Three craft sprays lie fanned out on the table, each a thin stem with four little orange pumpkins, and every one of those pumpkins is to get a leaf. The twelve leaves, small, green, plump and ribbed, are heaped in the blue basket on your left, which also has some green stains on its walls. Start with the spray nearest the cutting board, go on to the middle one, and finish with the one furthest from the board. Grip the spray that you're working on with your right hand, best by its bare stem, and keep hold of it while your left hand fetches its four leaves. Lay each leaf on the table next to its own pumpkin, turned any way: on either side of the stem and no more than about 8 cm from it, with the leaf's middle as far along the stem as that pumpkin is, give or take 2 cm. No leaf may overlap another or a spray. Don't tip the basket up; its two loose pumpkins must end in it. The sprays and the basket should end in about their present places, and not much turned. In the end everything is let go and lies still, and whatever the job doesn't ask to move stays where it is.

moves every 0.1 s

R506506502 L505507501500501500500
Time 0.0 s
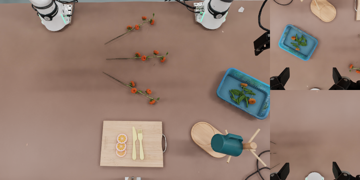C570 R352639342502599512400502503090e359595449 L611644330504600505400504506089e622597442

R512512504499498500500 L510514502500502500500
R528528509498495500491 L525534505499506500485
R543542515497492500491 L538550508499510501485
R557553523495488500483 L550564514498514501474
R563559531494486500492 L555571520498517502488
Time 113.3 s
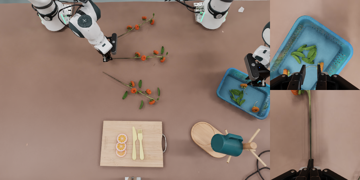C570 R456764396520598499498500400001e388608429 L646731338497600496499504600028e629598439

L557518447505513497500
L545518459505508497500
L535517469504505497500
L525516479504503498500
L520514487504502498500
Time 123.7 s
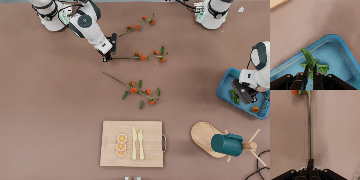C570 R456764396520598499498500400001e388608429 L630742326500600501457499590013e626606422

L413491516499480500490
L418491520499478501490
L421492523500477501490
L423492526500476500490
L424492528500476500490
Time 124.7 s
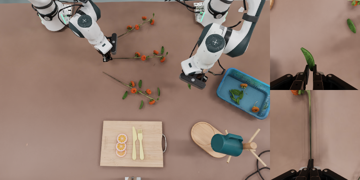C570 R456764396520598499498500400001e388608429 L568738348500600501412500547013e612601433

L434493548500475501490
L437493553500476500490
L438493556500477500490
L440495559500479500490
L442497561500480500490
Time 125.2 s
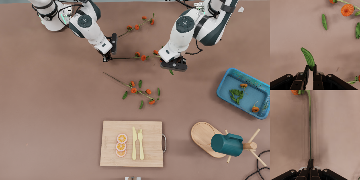C570 R456764396520598499498500400001e388608429 L543736369500600501402500518013e607600439

L448508556500483500490
L454519550500486501490
L464537538500491501490
L472553528500494501490
L480562516501497500490
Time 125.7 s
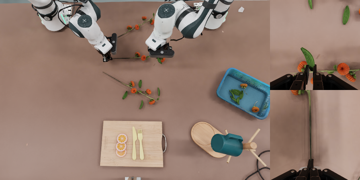C570 R456764396520598499498500400001e388608429 L529744387500600498400500503013e602601440

L485565508
L489555500
L491544495
L491530492
L490520492
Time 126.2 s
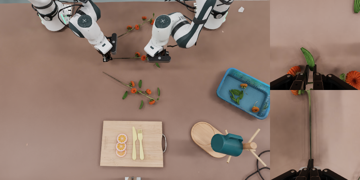C570 R456764396520598499498500400001e388608429 L528761389500600500400500502013e594607430

L490513493
L491510494
L491508494
L492507494
L492507494
L492507495
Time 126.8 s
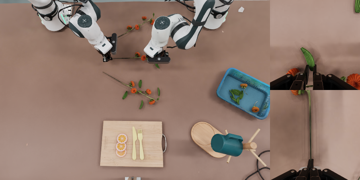C570 R456764396520598499498500400001e388608429 L528763389500600500400500502012e593608429

L492507495
L493506495
L495505497
L497503498
hold
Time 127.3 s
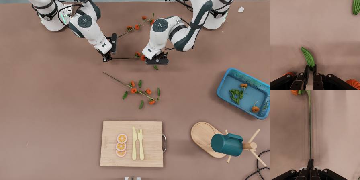C570 R456764396520598499498500400001e388608429 L526765387500600500400500502012e591611427

hold
L502497501
L502497501
L502497501
L502497501
L502497501
L502497501
L502497501
L502497501
L502497501500500500514
L502497501500500500514
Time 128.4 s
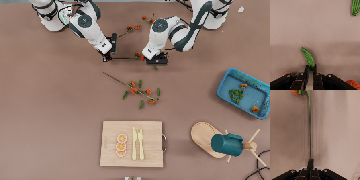C570 R456764396520598499498500400001e388608429 L525765387499600500400499502016e591611427

L503498502500500500514
L503499502500500500506
L503491502
L502482502
L502458500
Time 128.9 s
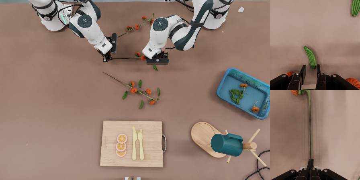C570 R456764396520598499498500400001e388608429 L526763387500600500400500502026e591610428

L503437500
L513427497
L523426495502502502500
L542442489502503502500
L555459485502503502500
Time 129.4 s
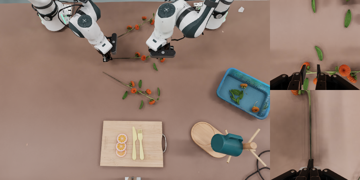C570 R456764396520598499498500400001e388608429 L533738383502600498400502503026e605599442

L569479478503504502500
L579493474503504503500
L584500470503505503500
L585502468502505504500
L583501466501506504500
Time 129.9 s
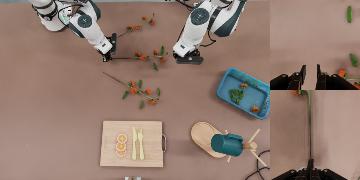C570 R456764396520598499498500400001e388608429 L566734372503600500400503508026e616596450

L581500465500506505500
L580500464500507504500
L580500463500507504500
L580500462499507504505
L581500460499507504505
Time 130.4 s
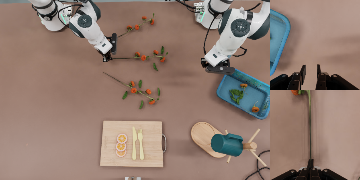C570 R456764396520598499498500400001e388608429 L600735360502600502401502516029e622595449

L581500457499507503505
L582501453499506503500
L580504452499506502500
L578507452500505502500
L567510456501504502500
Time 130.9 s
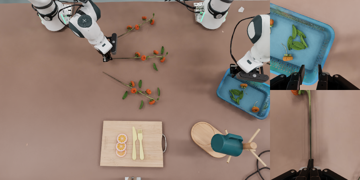C570 R456764396520598499498500400001e388608429 L633732348502600499402502522032e626596445

L557511459502504502500
L540511465502503503500
L528510470501502503500
L516509476501502503500
L509508481501501503500
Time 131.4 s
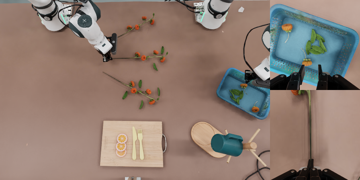C570 R456764396520598499498500400001e388608429 L647733341502600500403502524032e628599437

L504507485501501503500
L502507486500501503500
L501507487500501503500
L501507488500501503500
L501507488500501503500
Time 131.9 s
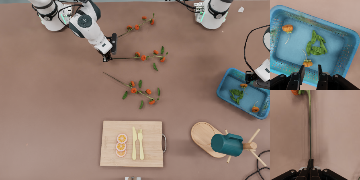C570 R456764396520598499498500400001e388608429 L647733339501600500403501524032e628599435

L502507489
L502506492
L501504495
L499501498
L498499500
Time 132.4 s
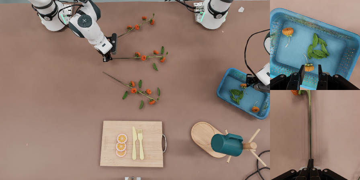C570 R456764396520598499498500400001e388608429 L648736336500600501403500524032e628601431

L498497501
L498497502
L498497502
L499497503
L499497503
L499497503
L499497503
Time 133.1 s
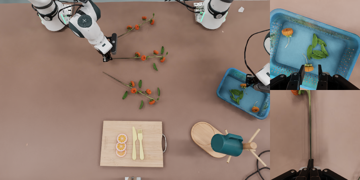C570 R456764396520598499498500400001e388608429 L648735336500600501403499525032e628601431

L499498503
L499498503
L499500503
L499501503
L500501502
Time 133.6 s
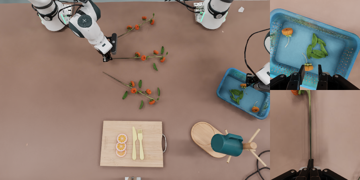C570 R456764396520598499498500400001e388608429 L648735337499600501403499525032e628600432

hold
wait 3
L498504492
L496507485
L492515468
L489523451
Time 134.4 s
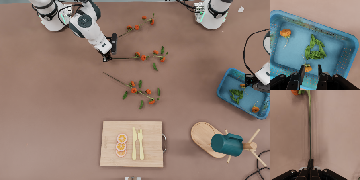C570 R456764396520598499498500400001e388608429 L646735336499600500403499525032e628600432

L489536443500498499500
L490548441
L495559454501498499500
L498564466
L501559478
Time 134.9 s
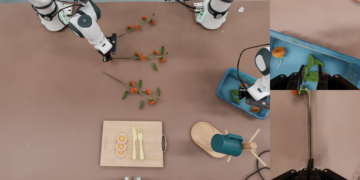C570 R456764396520598499498500400001e388608429 L642749322499600500403499524032e627610415

L503551485
L503539487
L503530488
L502523489
L502520489
